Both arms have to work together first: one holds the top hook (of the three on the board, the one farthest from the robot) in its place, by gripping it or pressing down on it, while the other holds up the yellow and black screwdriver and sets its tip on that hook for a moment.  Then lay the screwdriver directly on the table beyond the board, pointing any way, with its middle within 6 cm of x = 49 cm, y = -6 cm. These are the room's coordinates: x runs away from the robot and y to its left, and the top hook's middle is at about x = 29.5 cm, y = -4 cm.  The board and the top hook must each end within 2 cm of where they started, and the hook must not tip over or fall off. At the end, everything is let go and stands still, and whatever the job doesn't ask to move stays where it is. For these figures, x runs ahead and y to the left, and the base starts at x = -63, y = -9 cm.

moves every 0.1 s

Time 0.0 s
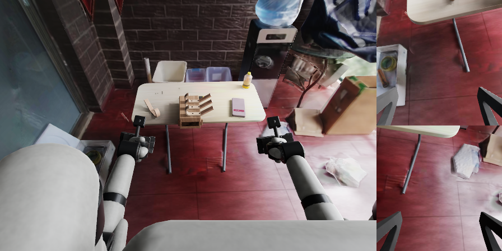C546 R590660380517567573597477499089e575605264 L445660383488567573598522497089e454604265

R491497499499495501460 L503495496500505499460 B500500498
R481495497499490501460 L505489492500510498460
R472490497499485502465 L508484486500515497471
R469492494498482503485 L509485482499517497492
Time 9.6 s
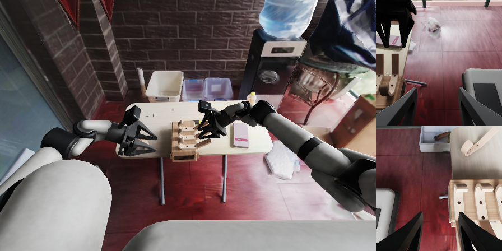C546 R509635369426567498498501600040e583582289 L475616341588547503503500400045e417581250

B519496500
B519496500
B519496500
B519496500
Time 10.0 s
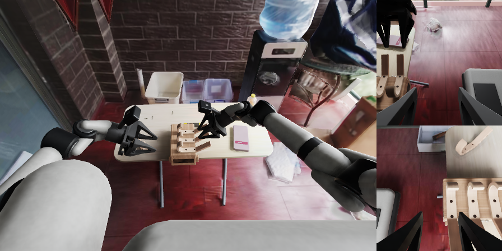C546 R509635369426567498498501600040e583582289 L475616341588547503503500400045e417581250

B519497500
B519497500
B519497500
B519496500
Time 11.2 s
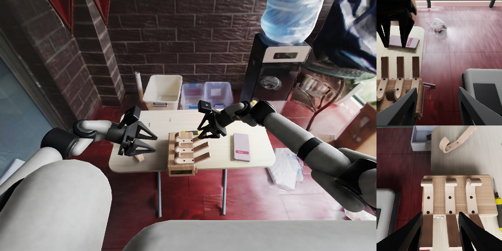C546 R509635369426567498498501600040e583582289 L475616341588547503503500400045e417581250

B519496500
B519496500
B519496500
B519496500
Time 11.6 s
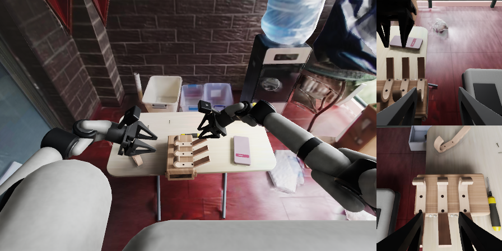C546 R509635369426567498498501600040e583582289 L475616341588547503503500400045e417581250

B519496500
B519496500
B519497500
B519497500
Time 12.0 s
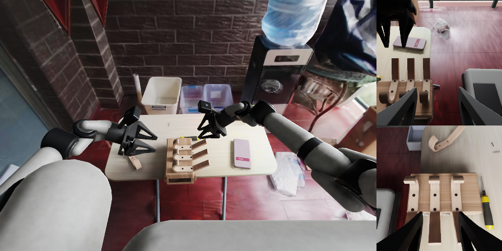C546 R509635369426567498498501600040e583582289 L475616341588547503503500400045e417581250

B519497500
B519496500
B519496500
B519496500
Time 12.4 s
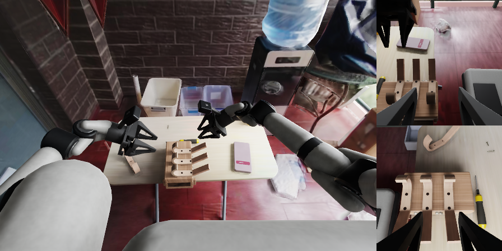C546 R509635369426567498498501600040e583582289 L475616341588547503503500400045e417581250

B519496500
B519497500
B519497500
B519497500
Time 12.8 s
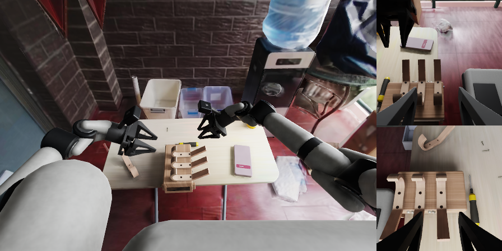C546 R509635369426567498498501600040e583582289 L475616341588547503503500400045e417581250

B519496500
B518496500
B518496500
B518496500
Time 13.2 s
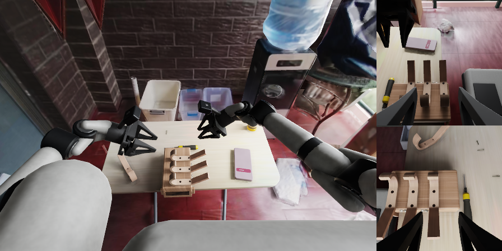C546 R509635369426567498498501600040e583582289 L475616341588547503503500400045e417581250

B519496500
B519496500
B519496500
B519497500
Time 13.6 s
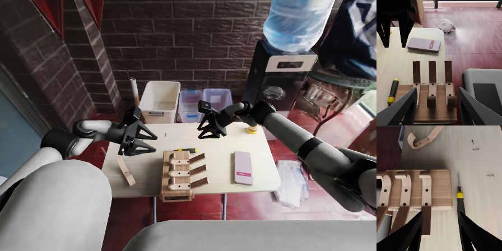C546 R509635369426567498498501600040e583582289 L475616341588547503503500400045e417581250

B519497500
B519497500
B519496500
B519496500
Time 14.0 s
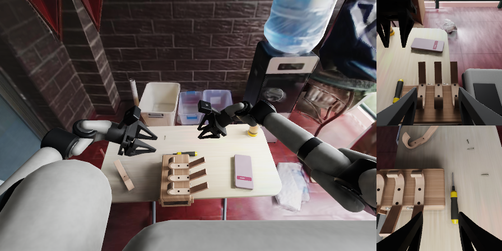C546 R509635369426567498498501600040e583582289 L475616341588547503503500400045e417581250

B519496500
B519496500
B519497500
B519497500
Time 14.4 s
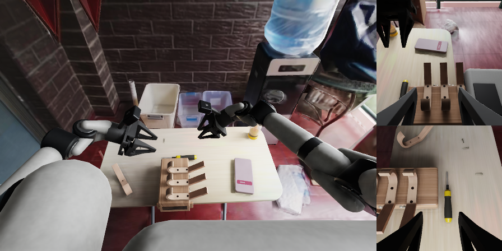C546 R509635369426567498498501600040e583582289 L475616341588547503503500400045e417581250

B519497500
B519496500
B514497500
B509497500
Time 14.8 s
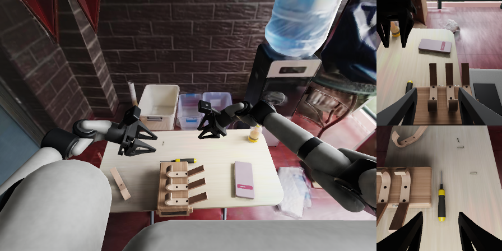C546 R509635369426567498498501600040e583582289 L475616341588547503503500400045e417581250

hold
hold
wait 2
R500507500e500508499 L500507500e500507500
R500514500e500515499 L500514500e500514500
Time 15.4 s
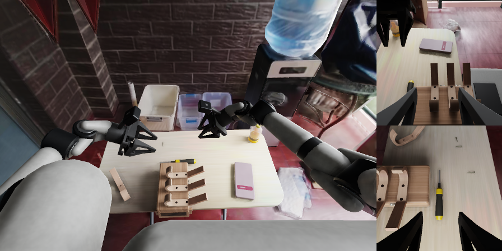C546 R510635370426568499498500600040e583583289 L475616341588547503503500400045e417582250

R499518499e502520500 L501520499e499520500
R499524497e503524500 L502522499e499524500
R499525497e502525500 L501523500e499525500
R501523499e503523500 L501521499e499524500
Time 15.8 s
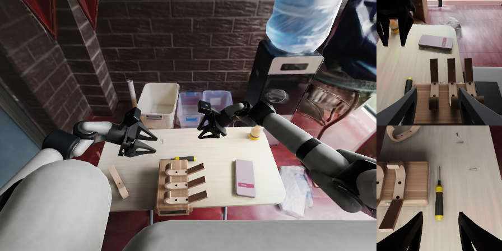C546 R509635370426568498498500600040e582583289 L475617341588547503503500400045e418582250

R500524498e503525500 L501523499e498525500
R499525498e502525500 L500523500e498525500
R500523500e503524501 L501521500e498524500
R500524499e503526501 L501523499e498526500
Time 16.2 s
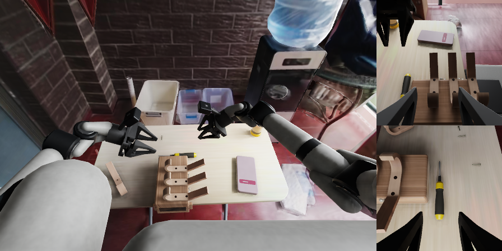C546 R509636370426568498498500600040e582583289 L475617341588547503503500400045e418582250

R499524499e503526500 L501523499e498525500
R499522499e504524501 L501521499e497524500
R499523499e504526501 L501523499e497526500
R499524499e503526501 L500523500e498526500
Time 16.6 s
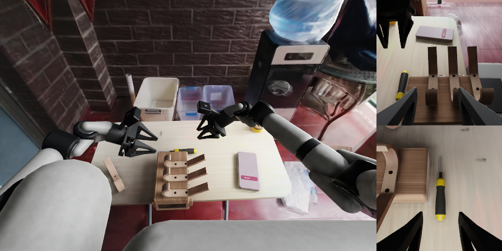C546 R509635369426567498497500600040e582583289 L475616341588547502503500400045e418582250

R501524500e503524500 L500523501e499524500
R501523500e503523500 L500522500e498523500
R500523499e504525500 L501523500e498525500
R499524498e503525500 L500523500e498525500
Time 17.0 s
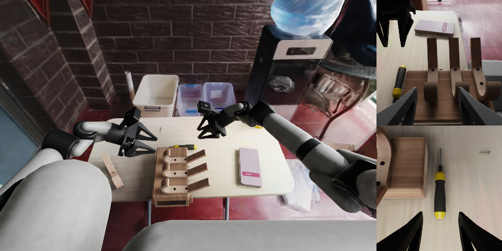C546 R509636370426567498497500600040e582583289 L475617341588547503503500400045e418582250

R500522499e503524501 L501522500e498524500
R500518499e504520501 L501517499e497519500
R500513499e503514500 L500511500e498513500
R501507499e503508500 L501505500e498508500
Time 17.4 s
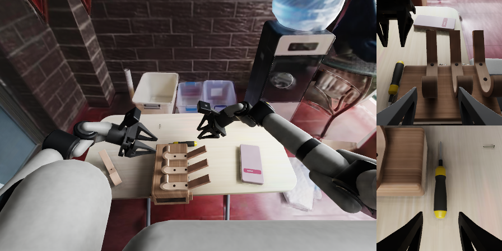C546 R509635370426567498497500600040e582583289 L475617341588547503503500400045e418582250

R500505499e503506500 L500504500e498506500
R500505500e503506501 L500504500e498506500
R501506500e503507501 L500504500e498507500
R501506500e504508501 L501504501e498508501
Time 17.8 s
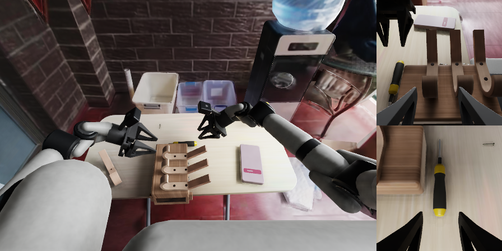C546 R510636370426568498498500600040e582583289 L475617341588547503503500400045e418582250

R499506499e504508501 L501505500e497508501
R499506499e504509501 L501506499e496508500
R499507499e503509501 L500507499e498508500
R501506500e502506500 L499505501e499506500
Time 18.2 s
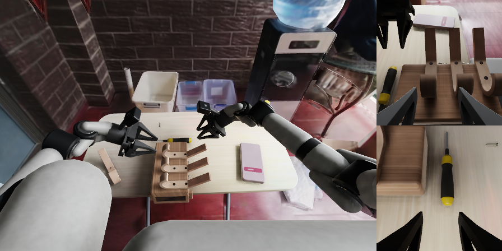C546 R509635369426567497497500600040e582583289 L475616341588547502502500400045e417582250

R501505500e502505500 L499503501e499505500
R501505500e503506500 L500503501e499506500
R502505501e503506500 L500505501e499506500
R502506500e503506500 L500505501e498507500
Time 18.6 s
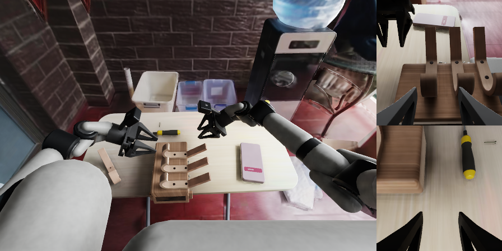C546 R509635370426568498498500600040e582583289 L475617341588547502503500400045e418582250

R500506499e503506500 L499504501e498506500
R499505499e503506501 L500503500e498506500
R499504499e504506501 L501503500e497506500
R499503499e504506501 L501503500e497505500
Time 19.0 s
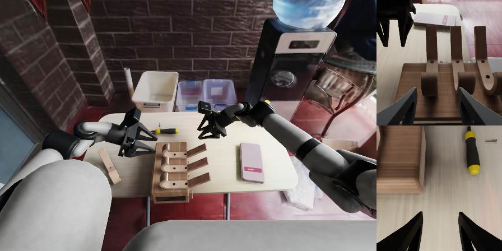C546 R509636370426567498498500600040e582583289 L475617341588547503503500400045e418582250

R500503499e504506501 L501502500e497505500
R500503499e504505501 L501503500
R500503499e504505501 L500503500
R500503499e504505501 L500503500
R500503499e504505501 L500503500
R500503499e504505501 L501503499
R500503499e504505501 L501502500
R499502500e504505501 L501502500
R500502500e504505501 L501502500
Re504505501 L501503499
Re504505501 L501502499
Re504504502
Re504504502
Re504504502
Re501504500 Le500504500
Re502506500 Le499506500
Re503508500 Le498507500
R498501499e504509501 Le496508500
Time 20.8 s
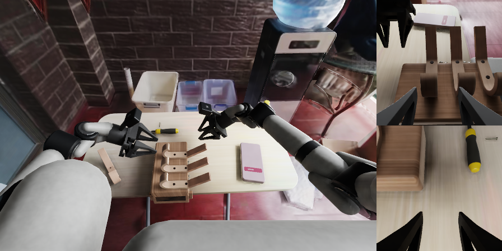C546 R510636370426567498498500600040e582584288 L475617341588547503503500400046e418583250

R498500499e506510502 L499501501e495509500
R499503499e506511501 L500503500e495510500
R503503501e506509501 L499504500e496509500
R502502500e507509502 Le495509500
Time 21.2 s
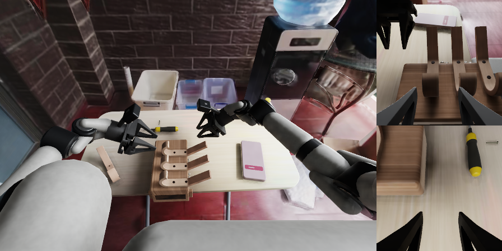C546 R509633370426567498498500600040e583583288 L475613342588547503503501400046e418582250

R503503501e506509502 L499503499e495509500
R501503499e505509501 L499503499e496508499
Re506509501 Le496508500
Re507510502 Le495509500
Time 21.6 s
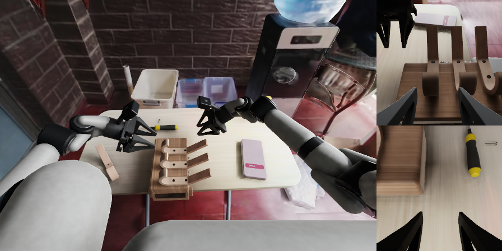C546 R508630370426567498497500600040e583583288 L475611342588547503503501400046e417581250

R502505500e506511502 L501503499e495510500
R502503500e506509502 L500504499e496509500
Re507509502 Le495509500
R502502501e506509502 L500502500e496510501
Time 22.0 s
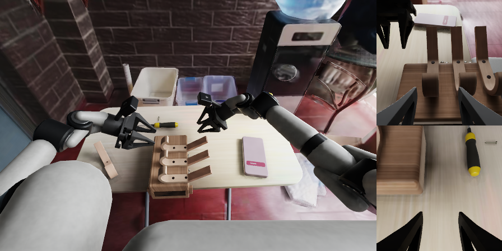C546 R509627370426567498497500600040e585582289 L475608341588547503503501400046e416580250

R501503499e505509501 L499503500e496509500
Re506509502 Le495508501
Re507510503 Le494509501
R503505500e506511502 L501503499e495511501
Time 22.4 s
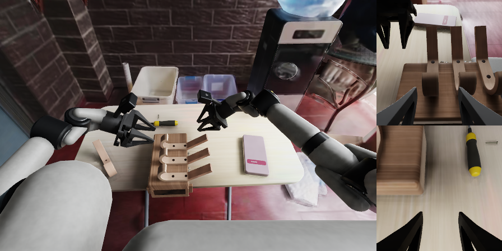C546 R508624369426567498497500600040e585581289 L475605341588547503503501400046e416580250

R502503500e505509502 L500503500e496510501
Re506509503 Le495509501
R502502501e506509503 L500502500e495510501
R501502500e505508502 L500502499e496509501
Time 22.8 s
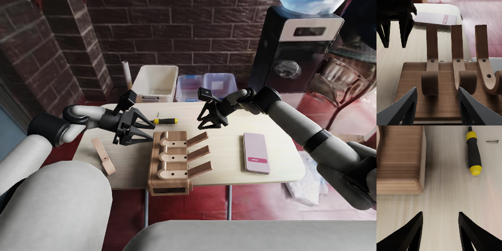C546 R509622369426567498497500600040e586580289 L475603341588547503503500400046e416579250

Re505509503 Le495509501
Re506510503 Le495510501
R502503500e506510503 L501503500e495511502
R502503499e506509503 L500503500e496510501
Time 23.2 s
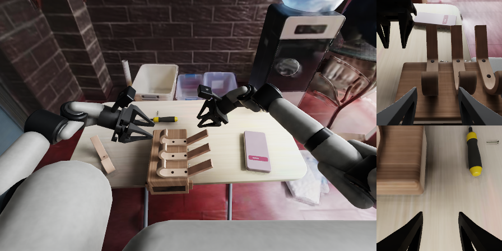C546 R508619369426567498497500600040e586579289 L475600341588547503503500400046e415578250

R502501500e506509503 Le495509501
R502502501e506510503 Le495510501
R501503499e504509503 L500502499e496509501
Re505507503 Le495507501
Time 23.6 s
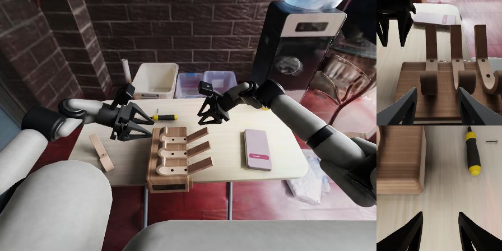C546 R509616370426567498497500600040e587579289 L475598341589546503503500400046e415578250

Re505507503 Le495507502
R501503500e504507503 L501503500e496507502
R501502501e503505502 L500503500e497505501
Re503504502 Le497504501
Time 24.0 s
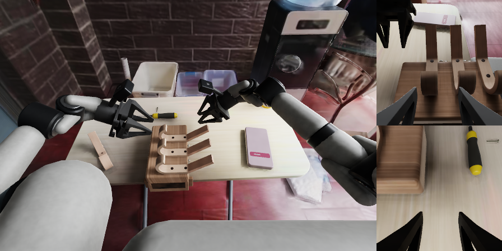C546 R509615369426567498497500600040e587578290 L475596341589546502503500400046e415577250

Re504504502 Le497504501
Re504504502 Le496504501
Re504505502 Le496505501
Re505505503 Le496506502
Re505505503 Le496506502
Re505506503 Le495506502
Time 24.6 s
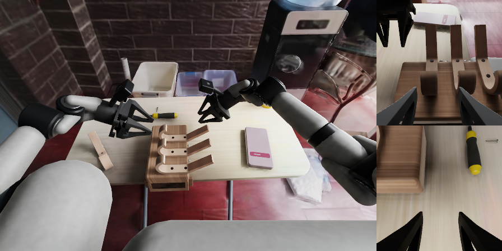C546 R509614370426567498497500600040e587578290 L475596341589546502503500400046e415578250

Re505506503 Le495506502
Re505507503 Le494507502
Re506508504 Le494507502
R500502500e505507503 Le495507502
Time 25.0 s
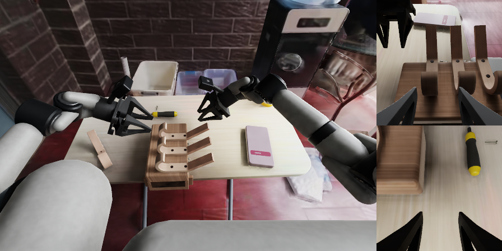C546 R509612370426567498498500600040e588577290 L475593341589546503503500400046e414577250

R501502500e505505502 L501502500e496505502
Re504504502 Le496504502
Re504505502 Le496505502
Re505505502 Le496505502
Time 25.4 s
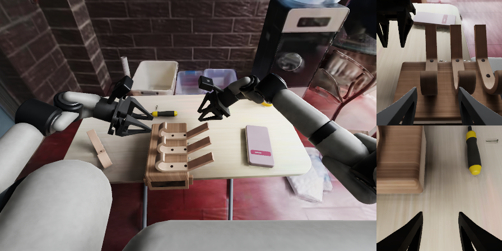C546 R509612370426567498497500600040e588577290 L475593341589546502503500400046e414577250

Re505505502 Le495504502
Re505505503 Le495504502
Re505505502 Le495504502
Re505505503 Le495504502
Re505505503 Le495504502
Re505505502 Le495504502
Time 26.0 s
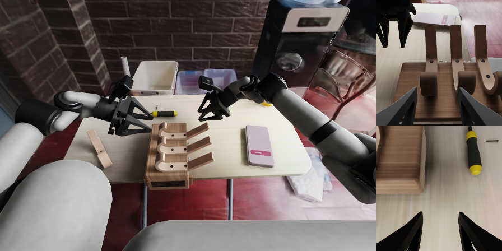C546 R509612369426567498497501600040e588577290 L475593341588547502503500400046e414577250

Re505505502 Le495504502
Re505504502 Le495504502
R501502500e505504503 Le495504502
R500502499e505505502 Le495504502
R500502499e505505502 Le495505502
Re504505503 Le495504502
R500502500e505504503 Le495504502
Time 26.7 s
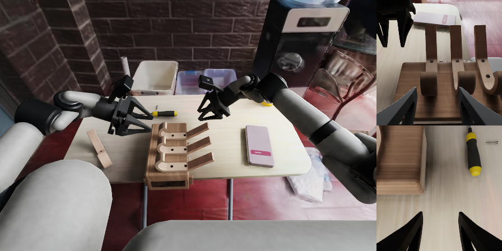C546 R509611369426567498497500600040e587577290 L475593341588547502503500400046e415577251

R500502501e505504503 Le495505502
R500502501e504504503 Le495505502
R500502500e504505503 Le495504502
R500503499e505505502 Le495504502
R500503500e505505503 Le495504502
R500502500e504505503 Le495504502
R500502500e505505503 Le495504502
R501503500e505504503 Le495504502
R500502500e505504503 Le495504502
R500503500e504505503 Le495504502
R501503500e504505503 Le495504502
R500503500e504505503 Le495505502
R500502501e505504503 Le495505502
Re505504503 Le495504502
R500502500e505505503 Le495504502
R500503500e505505502 Le495504502
R500503500e505505502 Le495505502
R491502509502501500500 L501504504
R482502518503501500500 L503506507
R471500524505501501500 L505508508
R465497524507501501500 L505509508
